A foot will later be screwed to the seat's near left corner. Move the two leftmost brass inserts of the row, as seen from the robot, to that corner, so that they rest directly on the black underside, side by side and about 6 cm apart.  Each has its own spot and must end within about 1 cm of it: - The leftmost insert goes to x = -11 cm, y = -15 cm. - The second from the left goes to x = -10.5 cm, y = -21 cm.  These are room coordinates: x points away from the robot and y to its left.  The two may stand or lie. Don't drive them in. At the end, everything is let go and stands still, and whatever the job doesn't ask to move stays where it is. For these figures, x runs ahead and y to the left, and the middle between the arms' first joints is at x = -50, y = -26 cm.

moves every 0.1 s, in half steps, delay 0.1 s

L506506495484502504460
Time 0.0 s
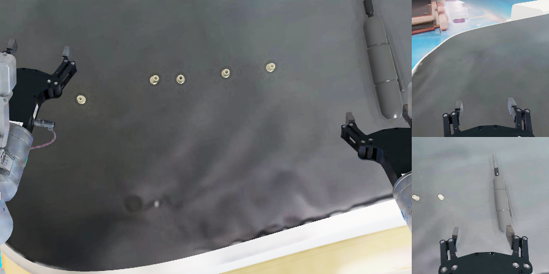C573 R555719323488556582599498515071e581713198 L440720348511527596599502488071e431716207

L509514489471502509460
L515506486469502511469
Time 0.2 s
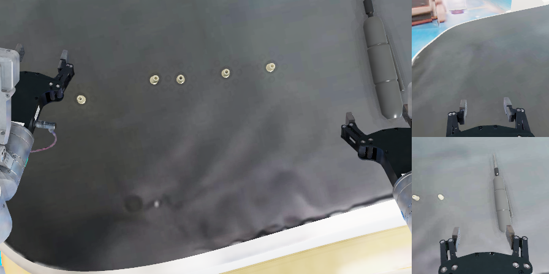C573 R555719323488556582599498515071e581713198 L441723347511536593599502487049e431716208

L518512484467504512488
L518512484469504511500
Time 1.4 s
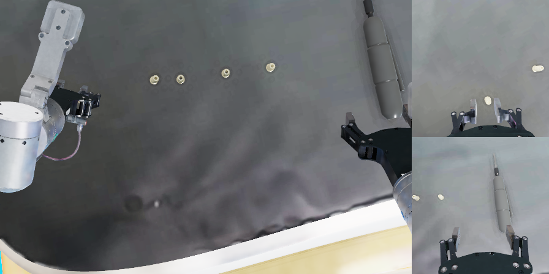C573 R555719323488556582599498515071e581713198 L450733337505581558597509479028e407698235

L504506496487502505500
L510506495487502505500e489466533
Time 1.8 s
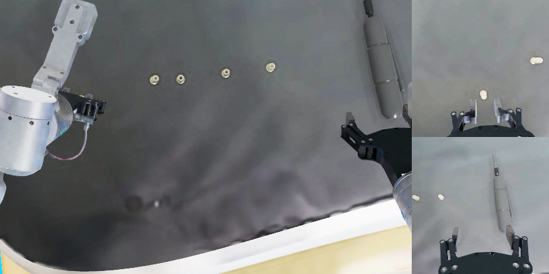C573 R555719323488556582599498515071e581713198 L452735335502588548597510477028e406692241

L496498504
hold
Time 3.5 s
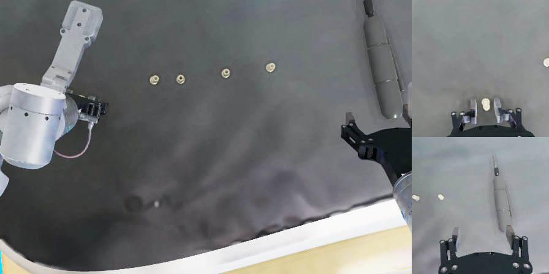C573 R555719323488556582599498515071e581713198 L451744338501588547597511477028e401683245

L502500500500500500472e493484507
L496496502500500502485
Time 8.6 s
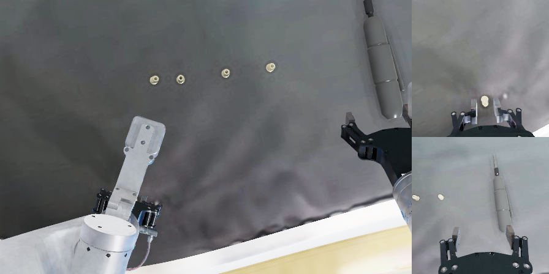C573 R555719323488556582599498515071e581713198 L472748301501589546597511477026e398682243

L513466569e519468546
L511474565e519464544
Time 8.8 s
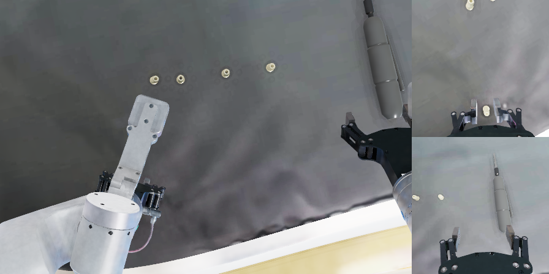C573 R555719323488556582599498515071e581713198 L474744309502589546597510476026e400679248

L507476570
L511480569
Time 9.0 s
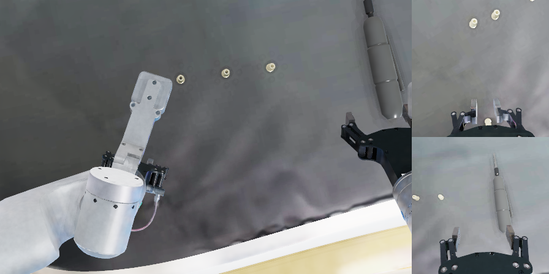C573 R555719323488556582599498515071e581713198 L474742314501588547597511477026e402677251

L511482565
L511480567
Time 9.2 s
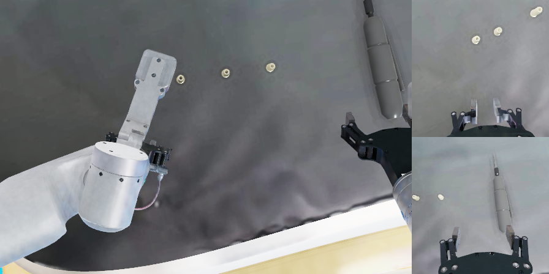C573 R555719323488556582599498515071e581713198 L475740321501588547597511476026e405676254

L511482567e530470535
L513482561e528468533
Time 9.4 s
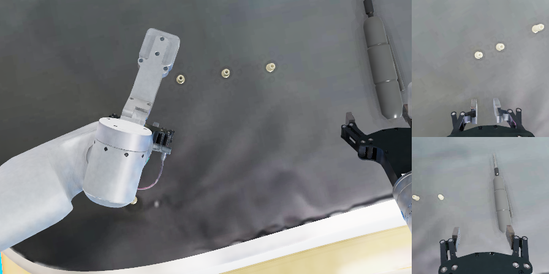C573 R555719323488556582599498515071e581713198 L476739327502588547597511476026e407674257

L504486540
L505490530
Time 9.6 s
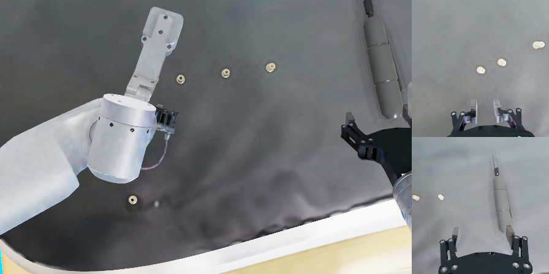C573 R555719323488556582599498515071e581713198 L477737333501588547597511477026e410671260

L505492532
L507490531
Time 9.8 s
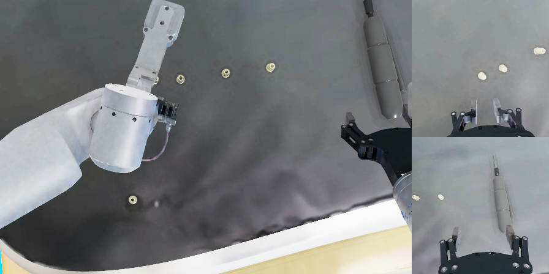C573 R555719323488556582599498515071e581713198 L478737336501588547597511477026e411670261

L505490526
L504492522
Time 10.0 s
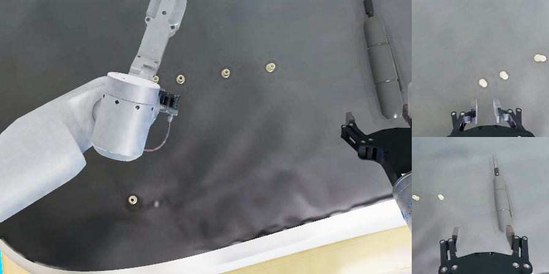C573 R555719323488556582599498515071e581713198 L478736338501588547597511477026e413670262

L504494518e509482511
L506494515e507480511
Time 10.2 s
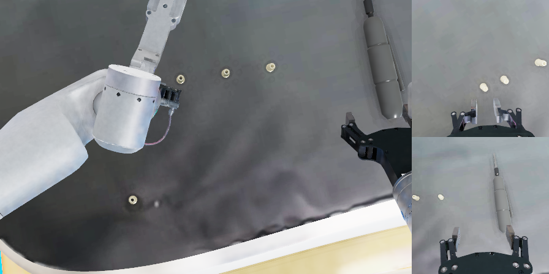C573 R555719323488556582599498515071e581713198 L478736340501588547597511477026e414669263

L502492518
L504494516
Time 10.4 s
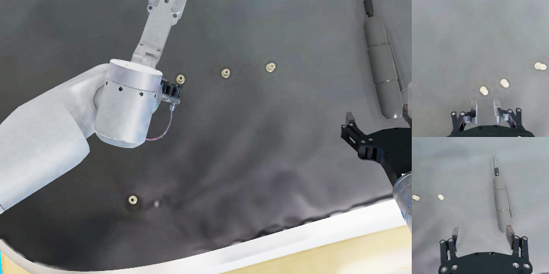C573 R555719323488556582599498515071e581713198 L479735342501588547597511477026e415667264

L503496512
L503496506
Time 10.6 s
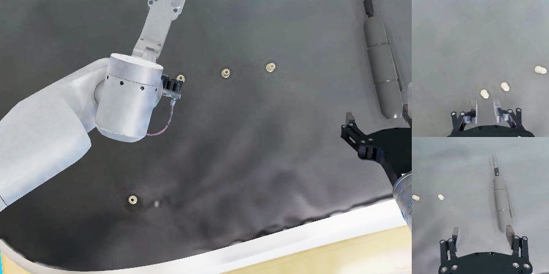C573 R555719323488556582599498515071e581713198 L479735343501588547597511477026e416667265

hold
hold
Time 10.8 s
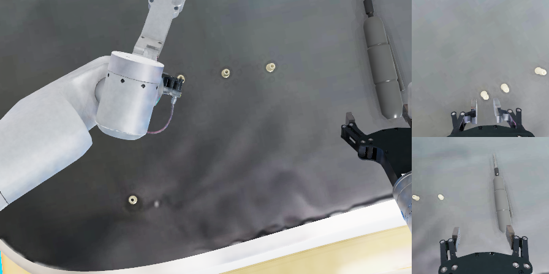C573 R555719323488556582599498515071e581713198 L479735344501588547597511477026e416667265

hold
L503514506
L503526508
L500530502
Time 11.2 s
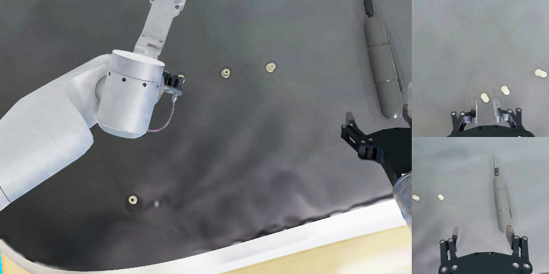C573 R555719323488556582599498515071e581713198 L479736345502588548597511477026e417667265

L500524502
L500520502
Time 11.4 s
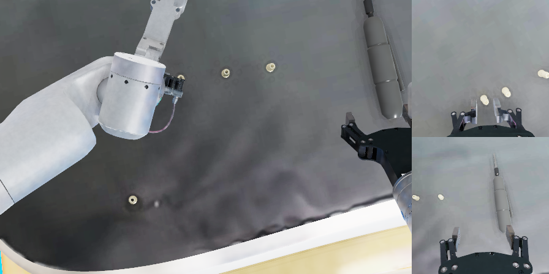C573 R555719323488556582599498515071e581713198 L479738345501588547597511477026e418668265

L500520502
L500520500
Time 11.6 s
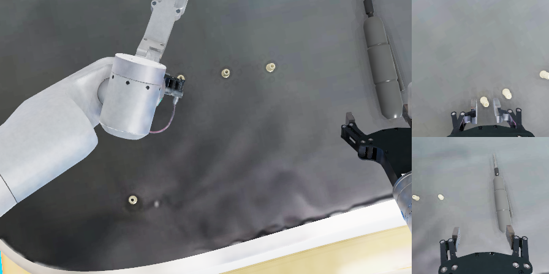C573 R555719323488556582599498515071e581713198 L479740346501588547597511477026e418668265

L500516500
L500514500
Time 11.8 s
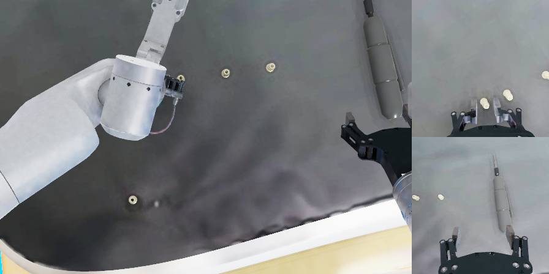C573 R555719323488556582599498515071e581713198 L479741346501588547597511477026e419669265

L500514502
L500512500500500500473
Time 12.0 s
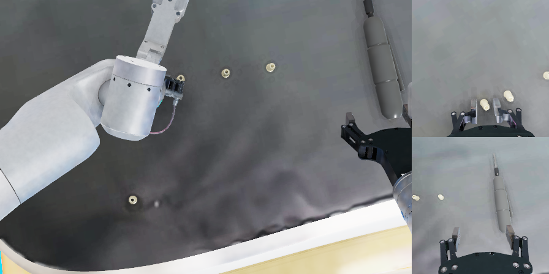C573 R555719323488556582599498515071e581713198 L479742346501588547597511477026e419669265

L500506498500500500473
L500504498500500500485
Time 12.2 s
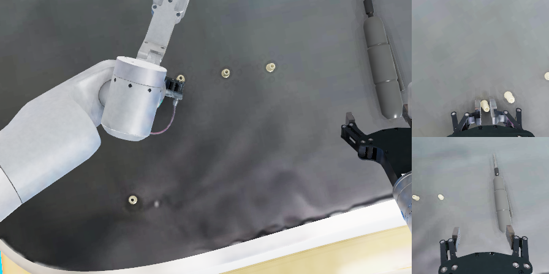C573 R555719323488556582599498515071e581713198 L479743346501588548597511477013e419669265

L500504498500500500490
L500504498500500500490
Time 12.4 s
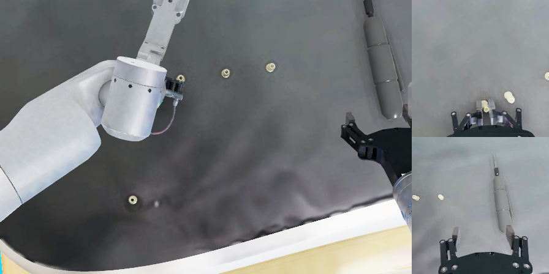C573 R555719323488556582599498515071e581713198 L479743346501588548597511477010e419669265

L500502498498500500490
hold
hold
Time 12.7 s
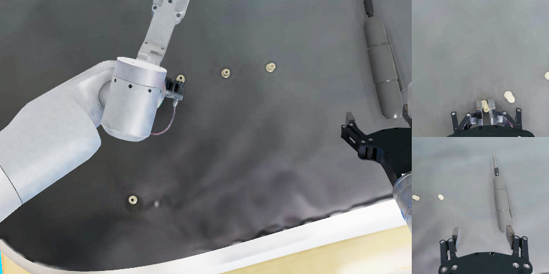C573 R555719323488556582599498515071e581713198 L479744346501588547597511477010e419670265

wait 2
L502486496
L501472492
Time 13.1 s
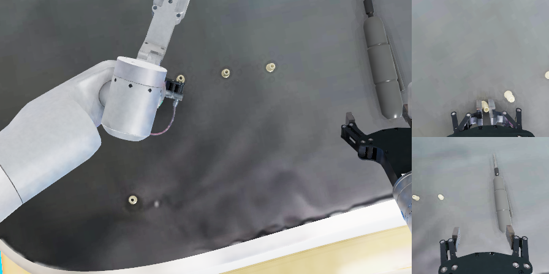C573 R555719323488556582599498515071e581713198 L479743346501588547597511476010e419669265

L505468469
L508472445
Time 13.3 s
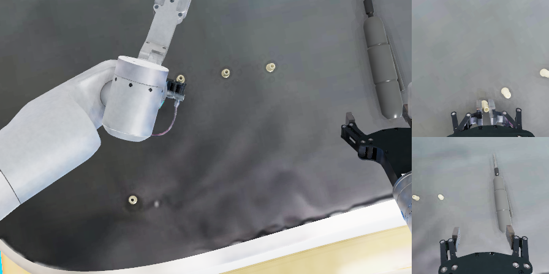C573 R555719323488556582599498515071e581713198 L480740344501588547597511476010e418669265

L508486459
L506504457
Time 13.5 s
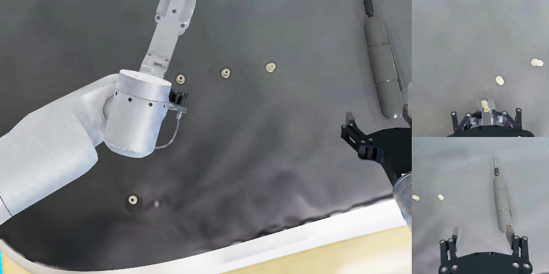C573 R555719323488556582599498515071e581713198 L481738339501588547596512476010e415669264

L506512441
L511516428
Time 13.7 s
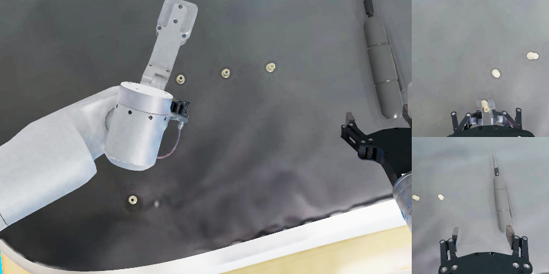C573 R555719323488556582599498515071e581713198 L482738334501588548597512477010e414670263

L511518428
L511520428
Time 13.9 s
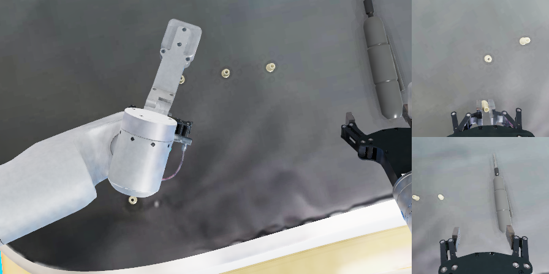C573 R555719323488556582599498515071e581713198 L483739327501588548597511477010e412671261

L509522431e485500492
L509524431e487494493
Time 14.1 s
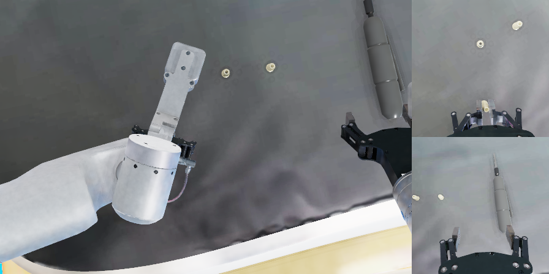C573 R555719323488556582599498515071e581713198 L484741320501588547597511477010e411672260

L505520435
L508520441
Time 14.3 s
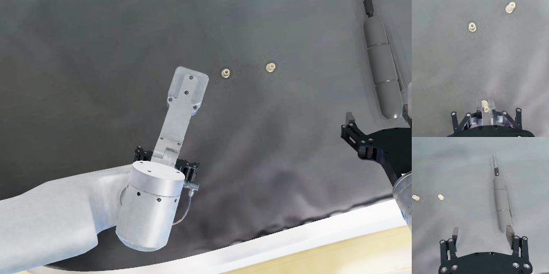C573 R555719323488556582599498515071e581713198 L485743313501588547597511477010e410672259

L504516459
L501522472e498488504
